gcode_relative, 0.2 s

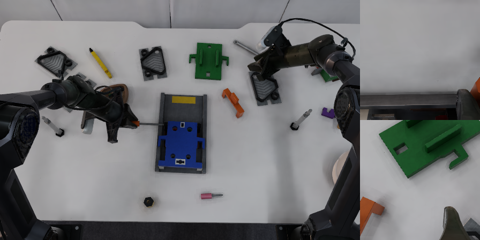R 509 -239 87, 34 55 -76, 79 -61 -8, 33. L 327 140 50, -3 -51 -86, 100 -5 -1, 16. Camera -1 1 858, 38 0 -92, -1 -100 0

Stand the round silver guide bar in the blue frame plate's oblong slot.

T1 G91 G1 X17.3 Y-23.6 Z-4.2 A-0.8 B-5.2 C0.5 S31.7
T2 G91 G1 X0.0 Y0.0 Z0.0 A0.0 B0.0 C0.0 S0.0
